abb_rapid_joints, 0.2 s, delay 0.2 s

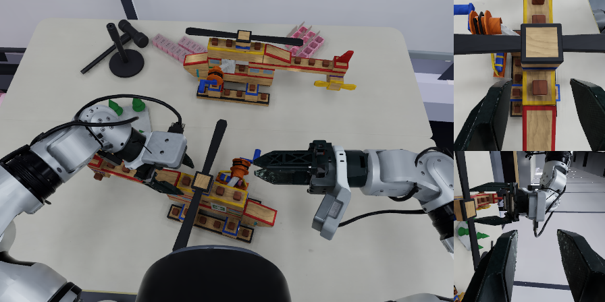R joints -80 -91 69 -6 12 -64 6, 220 -52 302, 5 99 -13, 3 12 99, 33. L joints -110 75 -100 -4 -62 7 -69, 247 73 183, -19 -64 -75, -96 28 1, 49. Camera 63 -5 700, 42 1 -91, 1 -100 0
T_ROB_R: MoveAbsJ [-80.2,-91.4,68.5,-6.1,12.1,-64.0,5.8], vmax, fine, tool0;
T_ROB_R: g_MoveTo 33.1;
T_ROB_L: MoveAbsJ [-109.5,75.2,-100.2,-3.9,-62.1,6.9,-68.7], vmax, fine, tool0;
T_ROB_L: g_MoveTo 49.1;

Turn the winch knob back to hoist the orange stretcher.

T_ROB_R: g_MoveTo 34.2;
T_ROB_L: MoveAbsJ [-117.3,76.4,-97.6,6.4,-63.9,9.8,-83.7], vmax, fine, tool0;
T_ROB_L: g_MoveTo 49.7;
